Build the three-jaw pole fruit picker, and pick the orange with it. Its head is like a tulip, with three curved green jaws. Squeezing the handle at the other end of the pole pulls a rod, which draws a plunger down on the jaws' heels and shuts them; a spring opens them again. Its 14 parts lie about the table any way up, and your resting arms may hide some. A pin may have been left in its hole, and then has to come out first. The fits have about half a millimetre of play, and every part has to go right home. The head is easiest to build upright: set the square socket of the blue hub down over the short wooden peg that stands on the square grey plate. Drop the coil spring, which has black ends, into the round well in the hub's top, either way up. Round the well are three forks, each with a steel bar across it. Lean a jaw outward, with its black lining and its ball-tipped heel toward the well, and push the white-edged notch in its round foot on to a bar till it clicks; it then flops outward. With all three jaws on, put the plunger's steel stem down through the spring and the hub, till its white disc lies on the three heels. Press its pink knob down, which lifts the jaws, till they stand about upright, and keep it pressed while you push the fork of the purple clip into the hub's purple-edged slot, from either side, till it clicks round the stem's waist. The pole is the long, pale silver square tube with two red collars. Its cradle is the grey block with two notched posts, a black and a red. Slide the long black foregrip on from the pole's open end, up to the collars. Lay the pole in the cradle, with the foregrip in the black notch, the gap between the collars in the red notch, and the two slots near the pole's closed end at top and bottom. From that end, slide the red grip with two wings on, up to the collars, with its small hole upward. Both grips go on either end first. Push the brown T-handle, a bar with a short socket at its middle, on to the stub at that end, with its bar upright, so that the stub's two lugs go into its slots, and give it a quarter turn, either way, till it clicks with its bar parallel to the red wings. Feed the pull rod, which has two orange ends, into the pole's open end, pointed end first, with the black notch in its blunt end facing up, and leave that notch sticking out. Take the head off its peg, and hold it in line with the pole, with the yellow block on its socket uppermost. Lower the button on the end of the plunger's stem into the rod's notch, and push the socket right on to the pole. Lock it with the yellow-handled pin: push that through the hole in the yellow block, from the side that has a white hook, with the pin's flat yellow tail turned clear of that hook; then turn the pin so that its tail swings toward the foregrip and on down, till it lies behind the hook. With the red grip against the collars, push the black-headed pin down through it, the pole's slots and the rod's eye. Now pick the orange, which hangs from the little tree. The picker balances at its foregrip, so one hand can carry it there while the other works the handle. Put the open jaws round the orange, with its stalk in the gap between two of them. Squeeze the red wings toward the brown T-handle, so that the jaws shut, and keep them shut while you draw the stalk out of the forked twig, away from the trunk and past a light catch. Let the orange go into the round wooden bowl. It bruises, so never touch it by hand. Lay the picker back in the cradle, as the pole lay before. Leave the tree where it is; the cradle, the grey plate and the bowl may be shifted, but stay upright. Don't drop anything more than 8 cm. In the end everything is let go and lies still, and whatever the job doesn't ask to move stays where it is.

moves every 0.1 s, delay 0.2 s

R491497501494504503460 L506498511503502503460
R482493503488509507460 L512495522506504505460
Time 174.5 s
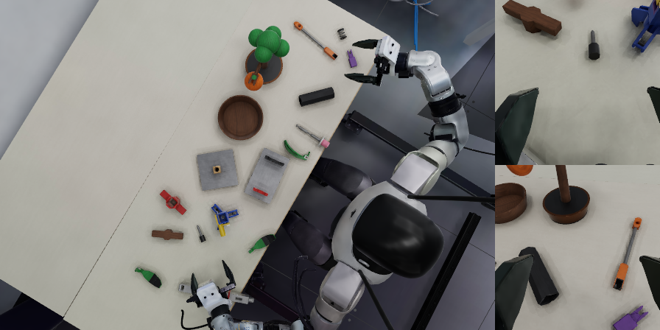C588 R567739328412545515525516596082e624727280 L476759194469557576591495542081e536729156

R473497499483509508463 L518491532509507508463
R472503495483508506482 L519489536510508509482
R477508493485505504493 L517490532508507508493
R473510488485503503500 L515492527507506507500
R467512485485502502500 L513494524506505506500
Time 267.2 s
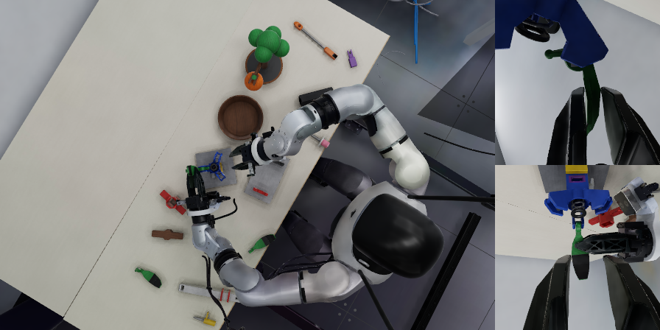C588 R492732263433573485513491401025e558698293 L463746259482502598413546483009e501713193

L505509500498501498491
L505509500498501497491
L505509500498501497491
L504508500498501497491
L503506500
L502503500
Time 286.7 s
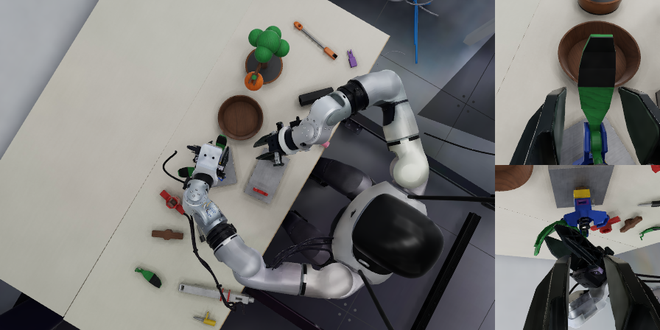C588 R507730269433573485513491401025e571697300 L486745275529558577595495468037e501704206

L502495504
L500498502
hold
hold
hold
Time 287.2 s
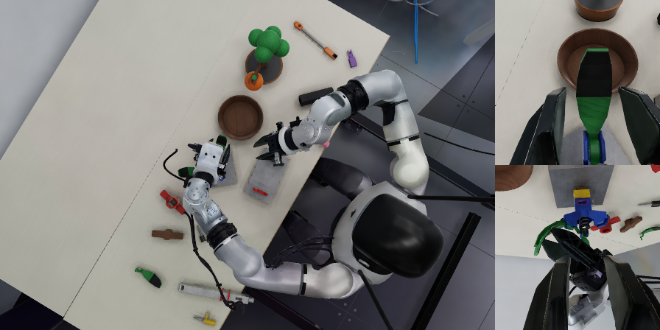C588 R507730269433573485513491401025e571697300 L487743276530556578594496467037e501705206

Le501514497
Le503528496
L498500499e506538500
L494492501e510536507
L492499496499497501500e509528507
L493507491497496498500
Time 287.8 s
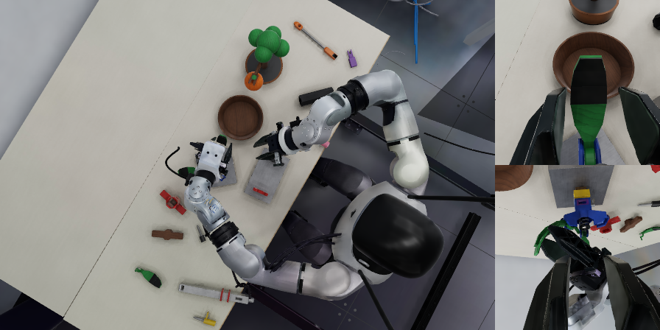C588 R507730269433573485513491401025e571697300 L488742277531554578594496465037e502712206

L498514491496497496500
L505516494496499495500
L505512497497500496500
L503506498
L499503499
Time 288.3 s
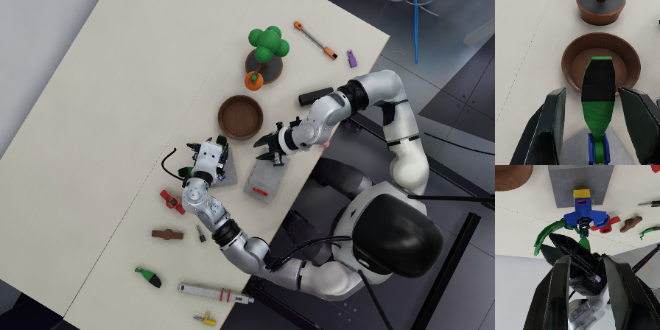C588 R507730269433573485513491401025e571697300 L487742276529555578594497467037e503717207

L499503498
L499501499
hold
hold
hold
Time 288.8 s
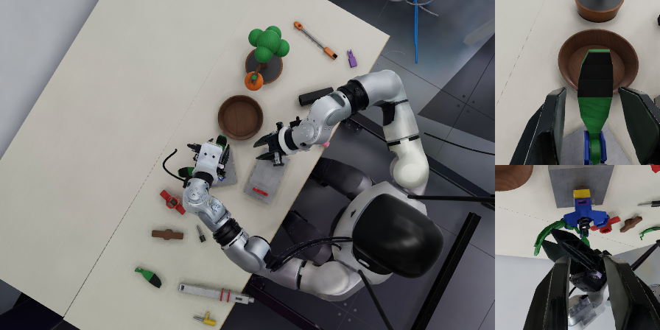C588 R507730269433573485513491401025e571697300 L487743276529556578594495468037e504718207

L496492489
L491485477
L487487467500492499516
L487493465500484498516
L493496478500487499510
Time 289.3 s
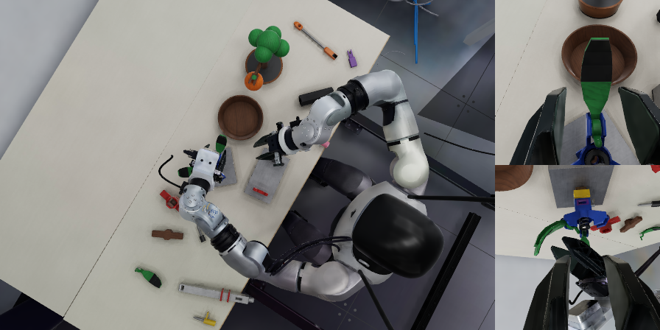C588 R507730269433573485513491401025e571697300 L484741270528557578595496469040e503718204

L493495480501487500500
L488498474500484499500
L488499477500486499500
L489498478501486499500
L486502472500483499500
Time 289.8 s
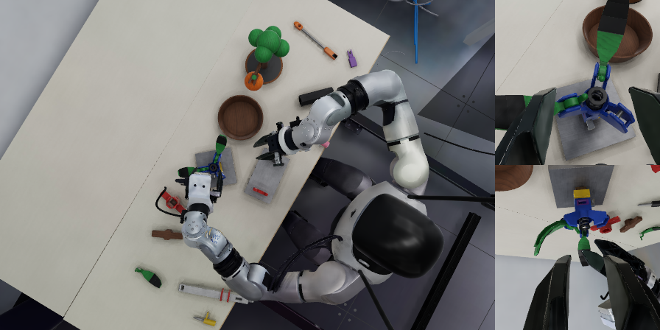C588 R507730269433573485513491401025e571697300 L479741258510558581599494492053e504721190

L489502476500486500500
L488499477500486500500
L485502471500482500500
L488503475499485499500
L487502474500485500500
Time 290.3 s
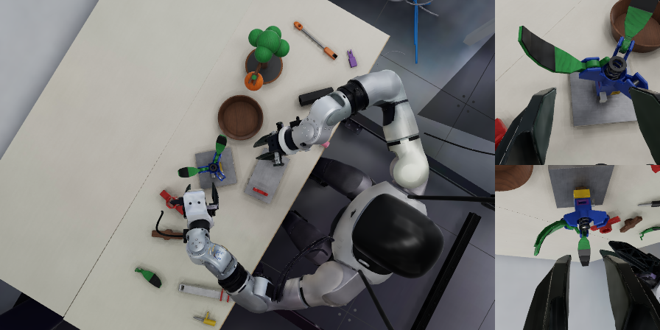C588 R507730269433573485513491401025e571697300 L473743247491559580598493517053e508723182

L484503469499483500500
L487504474499486500500
L487502474499485500500
L485505468499482500500
L488505473499485500500
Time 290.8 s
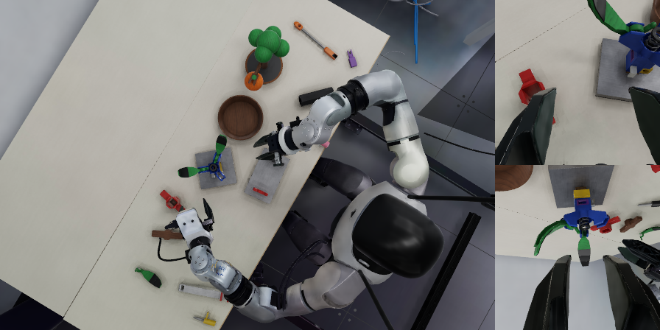C588 R507730269433573485513491401025e571697300 L468745238476561576593493536053e511725176

L487504473499485500500
L485507469499483500500
L489508473499486499500
L487506472499485500500
L485508467498482500500
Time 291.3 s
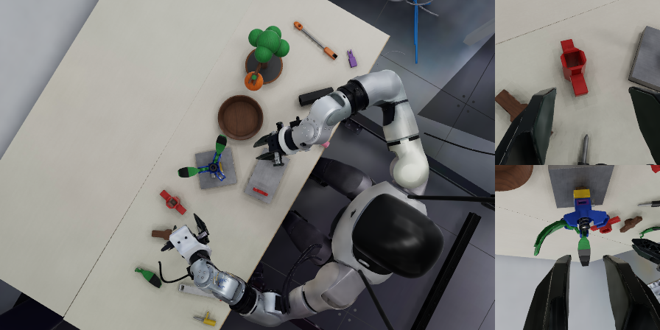C588 R507730269433573485513491401025e571697300 L461748226459562567582493557053e514728173

L489509472498485499500
L488510469498484499500
L485512464497482499500
L488511469497485499500
L488511468497484500500
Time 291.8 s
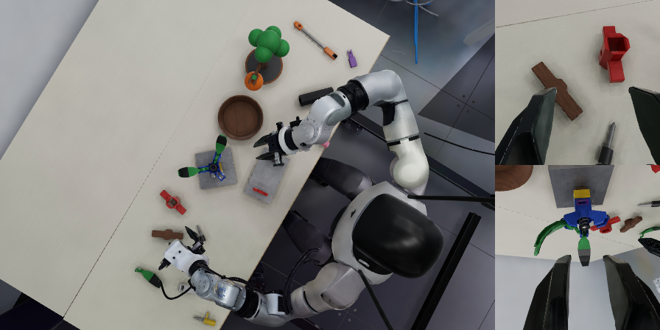C588 R507730269433573485513491401025e571697300 L455751216446563556568493573053e517730172

L487514464497482499500
L489512469497485499500
L488512467497484499500
L487514464497482500500
L489512470497485500500
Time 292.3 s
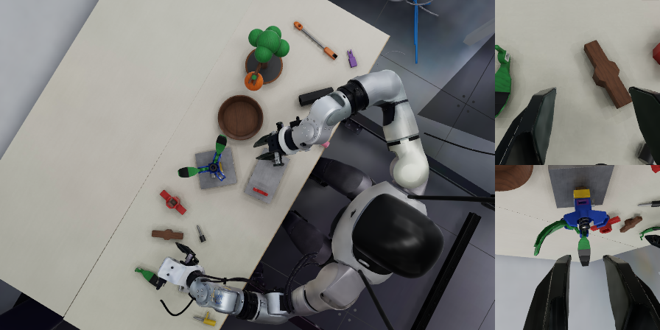C588 R507730269433573485513491401025e571697300 L449756205436565541549494587053e518733173

L489510471497486500500
L489510472497486500500
L490512472497486499500
L493509478497490500500
L495507481497492500500
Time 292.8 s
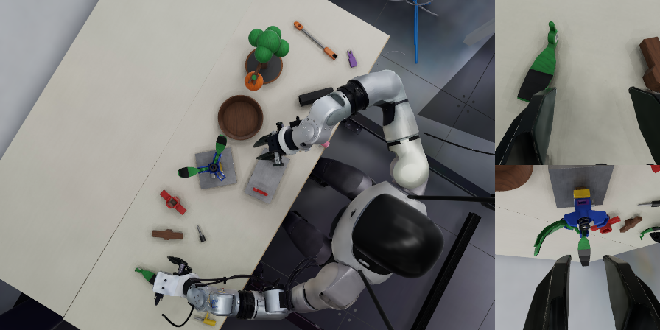C588 R507730269433573485513491401025e571697300 L443761194429566524528495596053e518734174

L496507483497493500500
L496507485498494500500
L496506487498495500500
L497505488497496500500
L497504489497496500500
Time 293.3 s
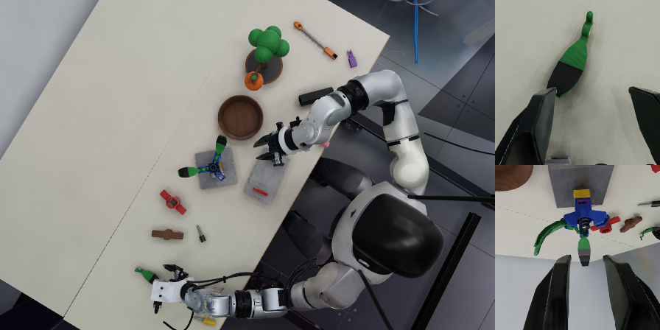C588 R507730269433573485513491401025e571697300 L441764187427567516517495598053e517734176

L497504489497496500500
L497504489498496500500
L499503491498497500500
L500502494
L500500496
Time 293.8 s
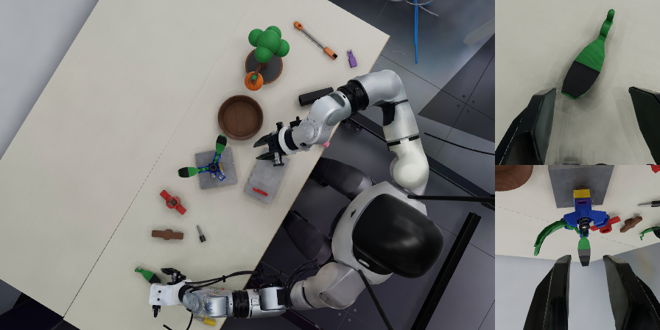C588 R507730269433573485513491401025e571697300 L439766184426567511511496599053e517734177

L500500497
L500500497
L500500496
L500500497
L501501498
L501500498
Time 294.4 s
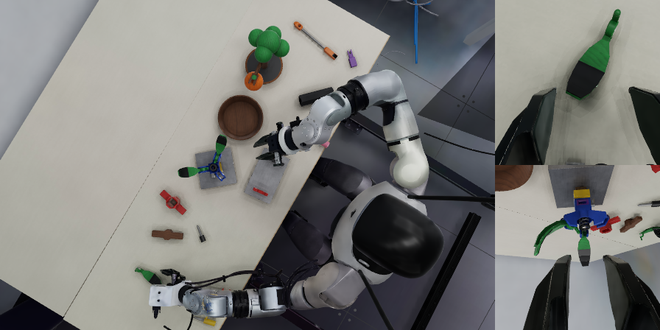C588 R507730269433573485513491401025e571697300 L439766183426567510510496599053e517734177

hold
hold
hold
hold
hold
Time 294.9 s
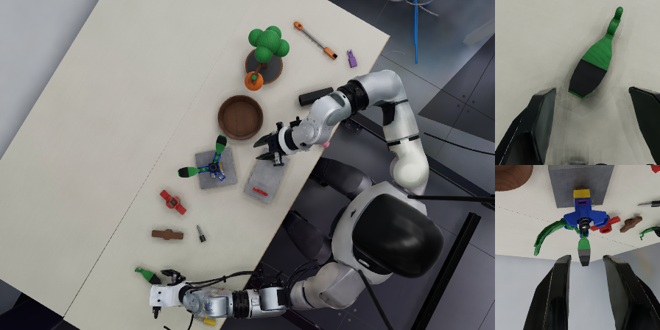C588 R507730269433573485513491401025e571697300 L439766183426567509510497599053e517734177

hold
L495504499498500500500
L491506499
L489508498497499500500
L493506499
L495505500
L494505500
L493505501
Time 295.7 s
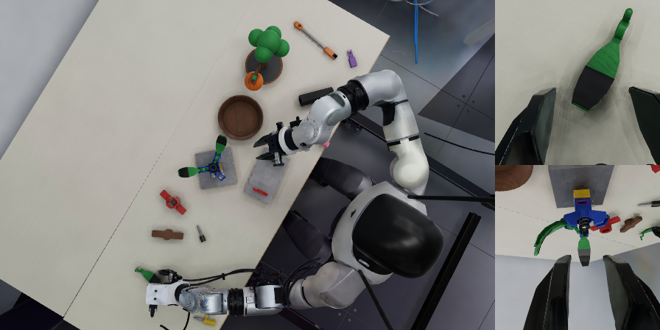C588 R507730269433573485513491401025e571697300 L436768182426567506509501600053e514732178

L493506501
L493506501
L495504500
L498502500
L499500501500501501461
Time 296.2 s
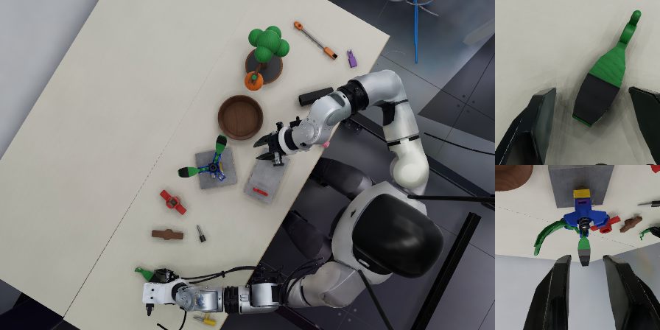C588 R507730269433573485513491401025e571697300 L433771182426567505508501600053e512730180

L499499502500501501461
L499499502500501501475
L499499502500501500494
L499500502
hold
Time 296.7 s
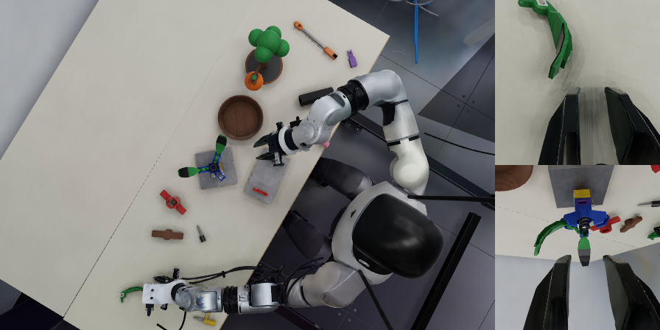C588 R507730269433573485513491401025e571697300 L433771182426567506509501600015e512730180

hold
hold
hold
hold
hold
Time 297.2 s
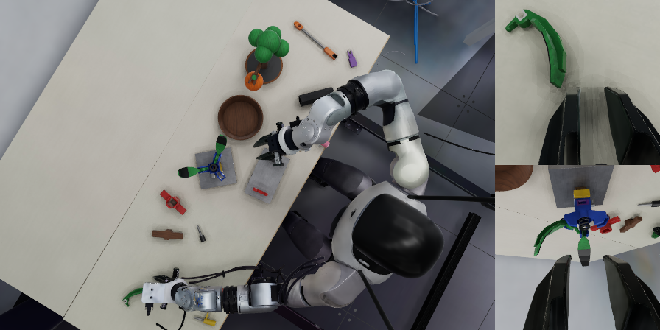C588 R507730269433573485513491401025e571697300 L433771182426567506509501600015e511729180

L500500500500500500538
L500500500500500500538
L500500500500500500525
L500500500500500500506
hold
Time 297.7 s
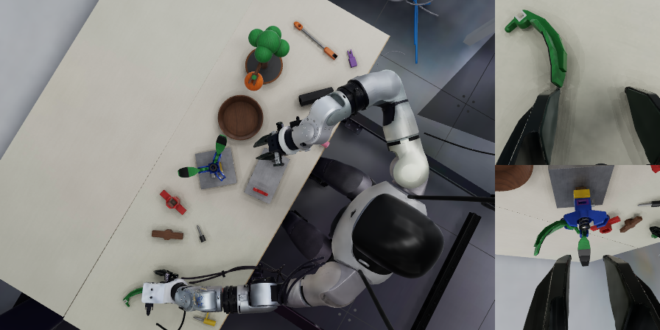C588 R507730269433573485513491401025e571697300 L433771182426567506509501600052e512730180

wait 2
L512489499
L524478498
L519479502
L508486507503500502500
L502497504
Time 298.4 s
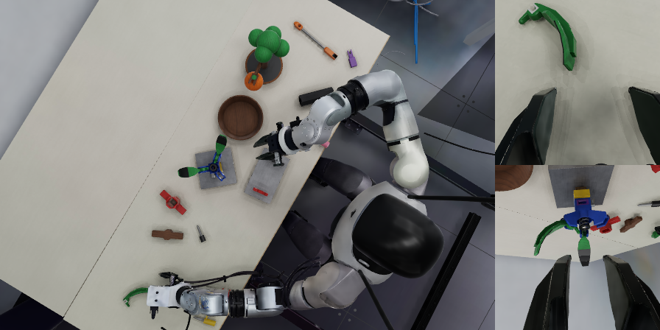C588 R507730269433573485513491401025e571697300 L438768181426568505510504599053e515732177

L502501501
L502502499
L502503500
L502502500
hold
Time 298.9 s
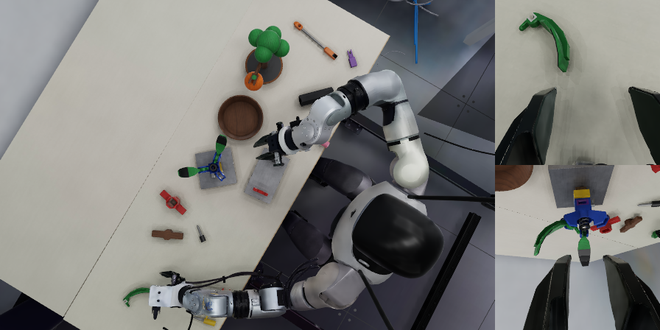C588 R507730269433573485513491401025e571697300 L439765182425566506510502600053e517734176

hold
hold
hold
L496500496503496503473
L491500492505492507473
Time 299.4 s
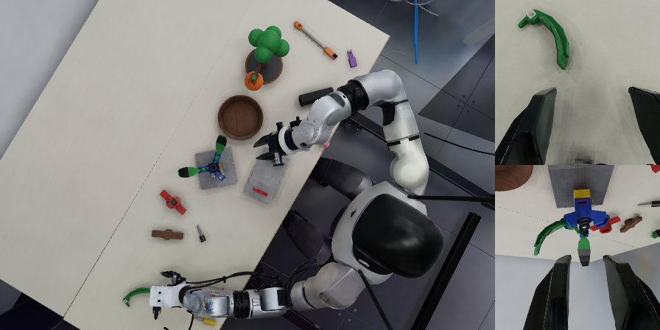C588 R507730269433573485513491401025e571697300 L439765182426567506509501600053e517734176

L492499493505493507485
L492498493504493507500
L492497493504493507500
L492499493505492507500
L494498495503495505500
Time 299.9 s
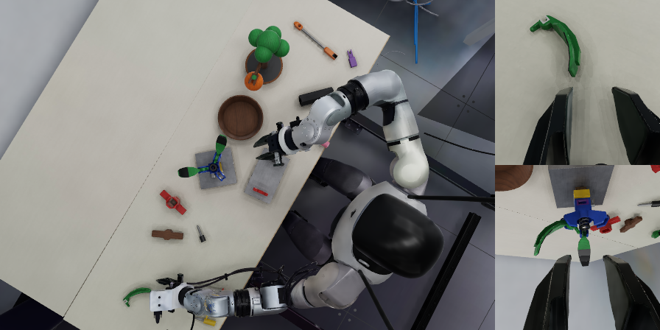C588 R507730269433573485513491401025e571697300 L436765180420560503500496600027e518736178

L493497496503495505500
L493497496504495506500
L492498495505494507500
L493498496504495506500
L495498498502497504500
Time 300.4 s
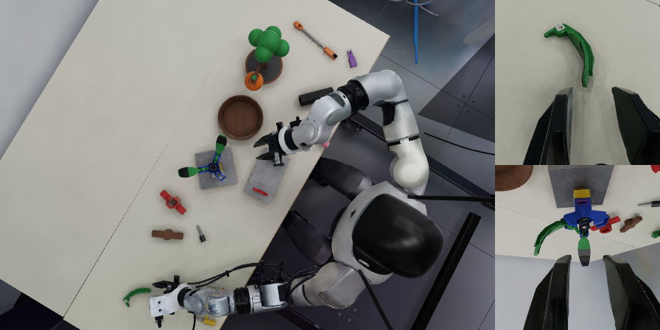C588 R507730269433573485513491401025e571697300 L434765177416554499491489599027e518737179

L497498500
L498499501
L499499502
L499499502
L499498502
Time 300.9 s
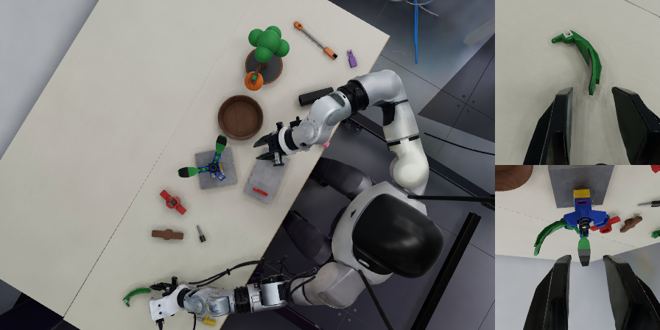C588 R507730269433573485513491401025e571697300 L432765175414551496488486598027e518737180

L499498502
L499499502
hold
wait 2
L495503500
L492505499
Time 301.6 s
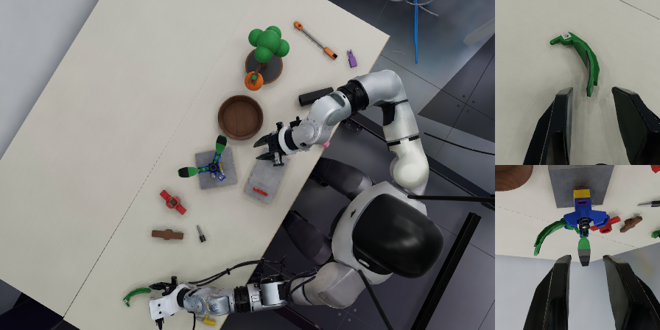C588 R507730269433573485513491401025e571697300 L432765176414550497488486598027e517737180

L491507498
L495505496
L496505496
L495505497
L493504497
